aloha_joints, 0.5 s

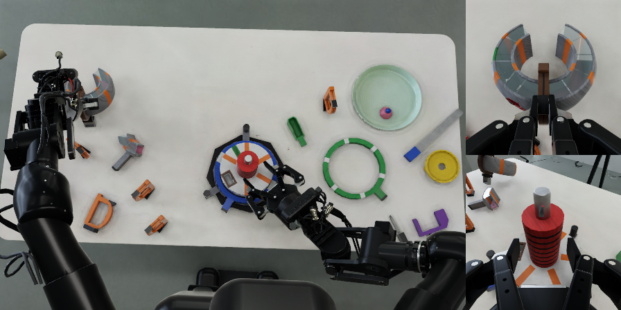R joints 53 -29 -10 106 -112 -12 -37, 358 -16 152, 66 62 -42, 68 -73 -2, 60. L joints -85 28 60 -35 24 -36 -7, 515 431 135, 39 6 -92, 13 -99 -1, 13. Camera 140 29 1358, 21 1 -98, 5 -100 0
[-1.489, 0.496, 1.052, -0.610, 0.422, -0.627, -0.126, 0.15, 0.917, -0.508, -0.179, 1.858, -1.963, -0.214, -0.637, 0.69]

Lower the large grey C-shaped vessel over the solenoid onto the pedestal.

[-1.563, 0.527, 1.063, -0.698, 0.449, -0.618, -0.130, 0.00, 0.929, -0.572, -0.160, 1.925, -1.906, -0.170, -0.638, 0.69]
